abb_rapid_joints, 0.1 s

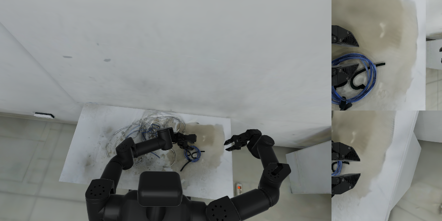R joints -76 -67 105 -62 163 30 -64, 400 -439 107, -10 33 -94, -96 -29 1, 27. L joints -51 2 -79 -67 18 36 -34, 407 -205 33, -1 -62 -79, -100 2 -1, 37. Camera 69 -16 1363, 41 2 -91, 10 -100 2
T_ROB_R: MoveAbsJ [-76.0,-66.9,105.5,-61.6,163.1,29.8,-63.7], vmax, fine, tool0;
T_ROB_R: g_MoveTo 27.3;
T_ROB_L: MoveAbsJ [-50.6,2.3,-79.3,-66.8,18.2,35.9,-34.5], vmax, fine, tool0;
T_ROB_L: g_MoveTo 37.4;

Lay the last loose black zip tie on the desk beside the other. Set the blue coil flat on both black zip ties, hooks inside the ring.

T_ROB_R: g_MoveTo 28.1;
T_ROB_L: MoveAbsJ [-50.1,1.5,-79.6,-64.8,17.9,34.7,-34.4], vmax, fine, tool0;
T_ROB_L: g_MoveTo 38.1;
